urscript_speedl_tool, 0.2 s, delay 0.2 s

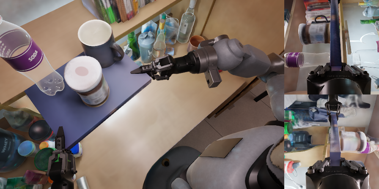R -23 470 275, -97 0 -24, 1 -100 -1, 24. L -204 470 110, -16 -1 99, -1 100 1, 24. Camera 995, 0 91 41, 100 0 0

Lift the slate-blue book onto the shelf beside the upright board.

speedl(in_tool([-0.034, -0.004, 0.026, 0.00, 0.00, 0.00]), a=5) # right
rq_move(255) # right
speedl(in_tool([-0.030, 0.003, 0.035, 0.00, 0.00, 0.00]), a=5) # left
rq_move(255) # left
